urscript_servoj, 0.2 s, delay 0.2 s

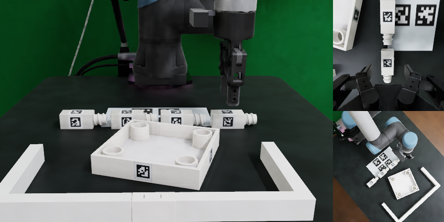R joints -182 -90 141 -141 -90 90, 349 123 67, -1 0 -100, -100 2 1, 64. Camera 1064 -34 270, -95 5 -31, 5 100 1
servoj([-3.1725, -1.5705, 2.4638, -2.4597, -1.5702, 1.5624])
rq_move(64)

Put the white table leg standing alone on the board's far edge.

servoj([-3.1750, -1.6537, 2.4262, -2.3390, -1.5702, 1.5598])
rq_move(1)
